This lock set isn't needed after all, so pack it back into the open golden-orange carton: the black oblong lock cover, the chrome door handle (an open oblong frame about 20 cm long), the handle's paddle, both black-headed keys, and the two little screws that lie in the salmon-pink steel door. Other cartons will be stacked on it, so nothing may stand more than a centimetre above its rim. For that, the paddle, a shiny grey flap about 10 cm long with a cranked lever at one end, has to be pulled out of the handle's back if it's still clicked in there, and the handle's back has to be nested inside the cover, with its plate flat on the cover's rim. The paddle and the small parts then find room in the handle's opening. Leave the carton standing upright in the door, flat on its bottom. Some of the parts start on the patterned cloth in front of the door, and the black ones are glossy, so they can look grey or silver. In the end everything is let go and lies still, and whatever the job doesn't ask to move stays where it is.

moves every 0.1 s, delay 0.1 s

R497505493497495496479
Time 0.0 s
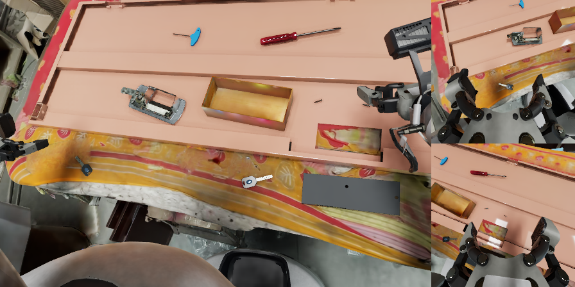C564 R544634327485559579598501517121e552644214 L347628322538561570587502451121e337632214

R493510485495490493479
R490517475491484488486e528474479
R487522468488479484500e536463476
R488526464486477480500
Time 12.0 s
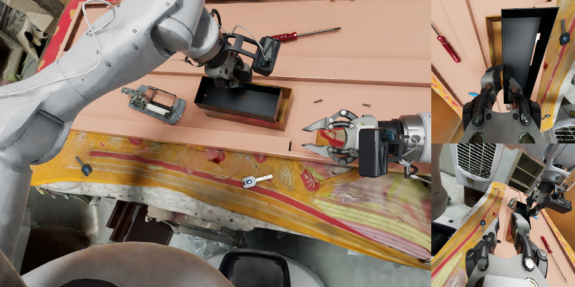C564 R502633301401499510510457590024e577606221 L472649346522597504467511406003e394584298

L503534515500500500498
L499537503
L496535497497499501498
L495530496496499501498
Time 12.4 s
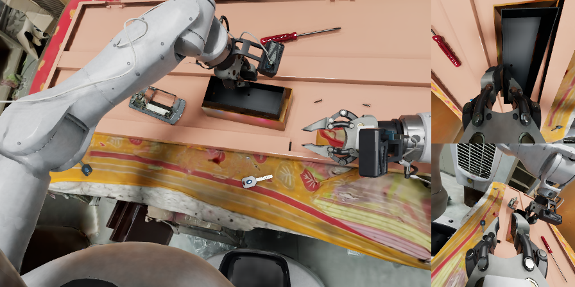C564 R502633301401499510510457590024e577606221 L473661351523597505467513406003e400590297

L497521498
L498516498
L499509499e502497500
L499504499e502495500
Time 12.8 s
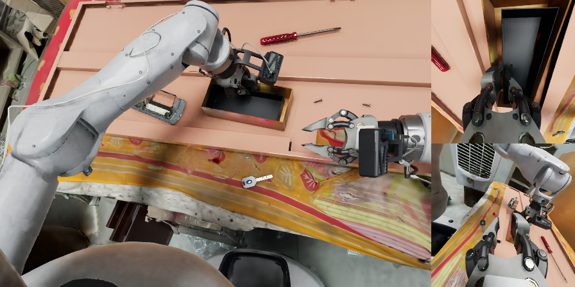C564 R502633301401499510510457590024e577606221 L472669351522597503468510406003e401594296

L499502500
L499502499
L499502499
L499502499
L499502499
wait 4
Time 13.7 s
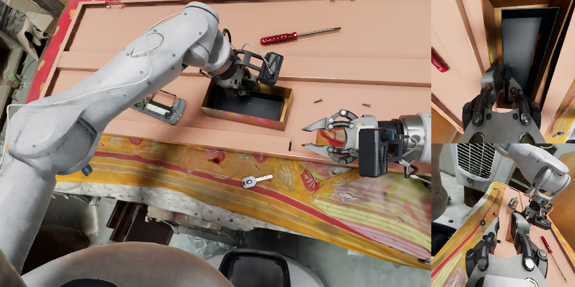C564 R502633301401499510510457590024e577606221 L472669351522597503468510406003e402592296

L499501500499500501514
L499501500499500501508
L501500500500500500505
L501498500
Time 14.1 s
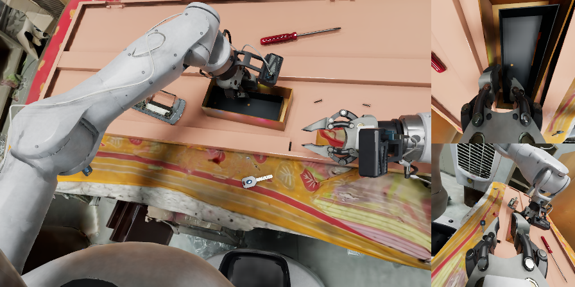C564 R502633301401499510510457590024e577606221 L471670350521598502467509406012e402593296

L501498501
L500498502
L500500500
L500501498
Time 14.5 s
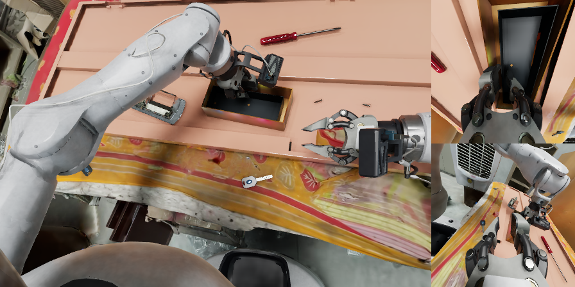C564 R502633301401499510510457590024e577606221 L472670350521598502467509406011e402592296

L500488500
L501475502501500499500
L500454503502496499533
L497441503502492499533
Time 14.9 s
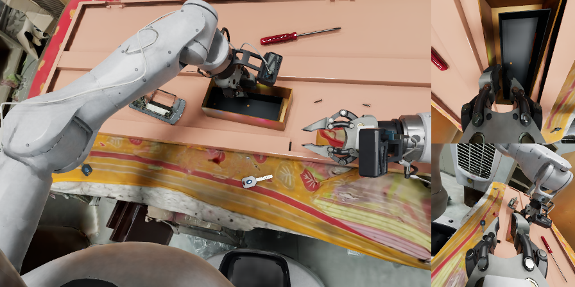C564 R502633301401499510510457590024e577606221 L471665349521598502469509405016e399590297

L486458503499481501522
L476482503495471503505
L470497501492468505500
L471498501492468505500
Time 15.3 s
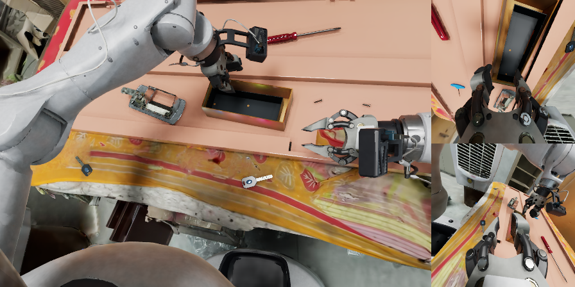C564 R502633301401499510510457590024e577606221 L463653349516599504500504400044e393583298

L471498501492468504500
L471498502492467504500e489490500
L471498502493467504500e490489500
L468498504494467505500
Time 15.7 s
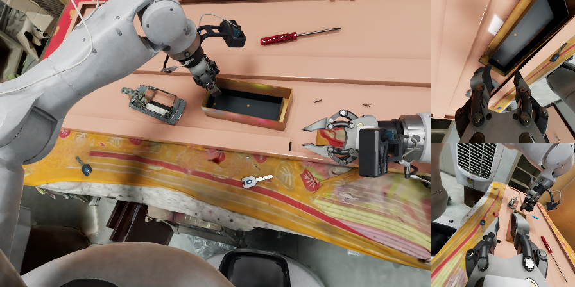C564 R502633301401499510510457590024e577606221 L451653349508600497547493412044e389582298

L469499503494467504500
L471500502494467504500
L472501501496467503500
L472501501497467503500e479490498
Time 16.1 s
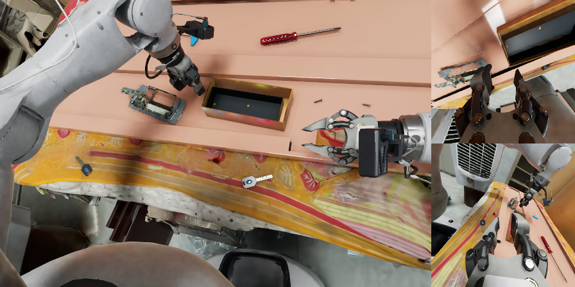C564 R502633301401499510510457590024e577606221 L439654349504599491584491446044e383580298

L472501502499467503500e477489497
L470500505501467504500
L473501503502467503500
L474502502503466503500
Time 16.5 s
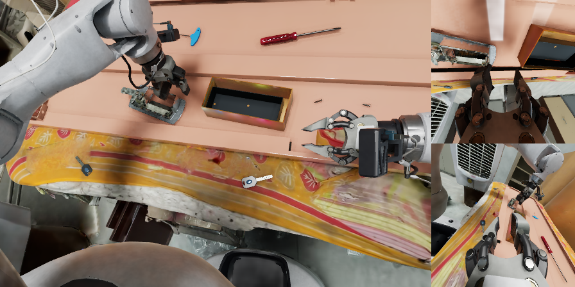C564 R502633301401499510510457590024e577606221 L427655349504600491600496493044e374578297

L476502501504467502500
L476502502505468502500e496448491
L469501503505466505500
L462501505507459507500e516436488
